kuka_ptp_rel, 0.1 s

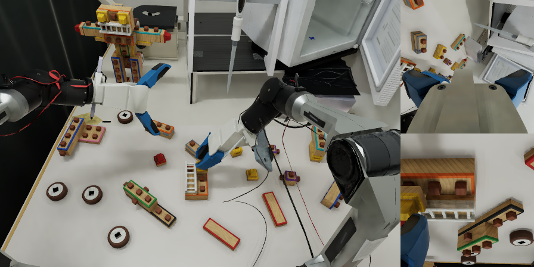R joints 11 98 -69 32 65 -134, 311 -59 80, 1 51 -86, -100 0 -1, 15. L joints -4 97 -71 -67 56 118, 405 34 217, 39 -82 -43, 56 -16 81, 47. Camera -136 -16 705, 66 -5 -75, -3 -100 5

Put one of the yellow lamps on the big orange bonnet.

R: PTP_REL {A1 -0.19, A2 0.18, A3 -0.21, A4 -0.03, A5 0.15, A6 -0.12}
R: GRIP(0.0)
L: GRIP(47.5)
